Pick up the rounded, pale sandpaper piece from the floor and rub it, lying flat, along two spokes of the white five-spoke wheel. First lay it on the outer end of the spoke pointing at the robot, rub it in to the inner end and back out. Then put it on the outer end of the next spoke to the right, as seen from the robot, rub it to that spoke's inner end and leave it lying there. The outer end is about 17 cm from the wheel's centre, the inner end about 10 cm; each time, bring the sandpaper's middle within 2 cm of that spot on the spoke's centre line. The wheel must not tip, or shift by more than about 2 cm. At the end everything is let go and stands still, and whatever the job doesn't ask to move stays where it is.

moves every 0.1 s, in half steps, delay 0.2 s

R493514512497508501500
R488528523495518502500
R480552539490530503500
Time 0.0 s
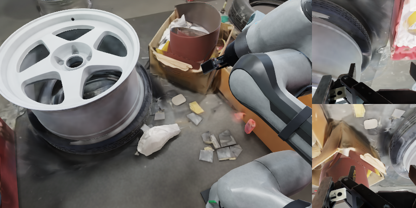C557 R553624365479587545407497463088e599581222 L390623298481588544407498464088e461581166

R473568552488540502500
R479560546491534501500
R479566546488536502500
R480570544487540506500
R481560537491536507500
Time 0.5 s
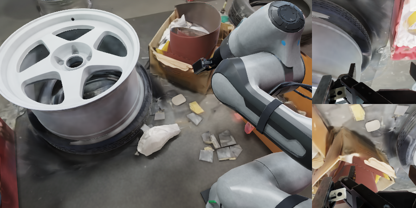C557 R550634371487589543402495480088e593574229 L390623298481588544407498464088e461581166

R481568537489538506500
R479576535489540506500
R482568529491536505500
R482574529489538506500
R482580529489542506500
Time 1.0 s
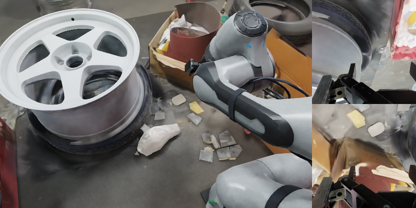C557 R547647376495592539400493503088e584565239 L390623298481588544407498464088e461581166

R485568526491538507500
R483574526491538507500
R482578527489542506500
R483566526491536507500
R481572527489538506500
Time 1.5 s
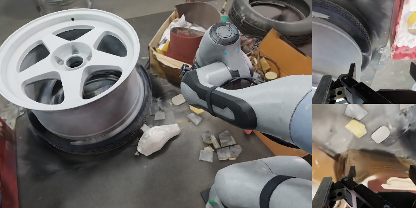C557 R545662379501594533404492527088e576560251 L390623298481588544407498464088e461581166

R480578529489540506500
R482568527491536505500
R482574529491538505500
R484580530490540504500
R488568530492536503500
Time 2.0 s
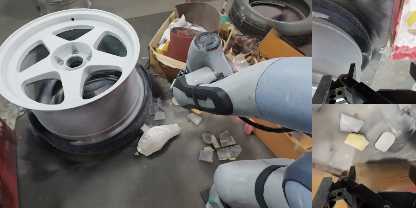C557 R542677380505597525414492551088e569556268 L390623298481588544407498464088e461581166

R485576531490536503500
R483578532490538504500
R484570530491534505500
R481568531491532505500
R484560530494528504500
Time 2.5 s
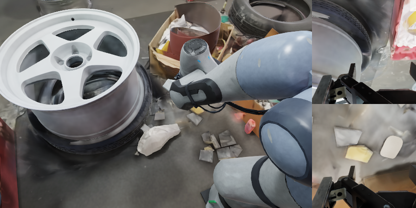C557 R541690382509598518427494568088e567556283 L390623298481588544407498464088e461581166

R484550528495524502500
R485542526497520503500
R487530521497516503500
R490524520497514501500
R492518519499512502500
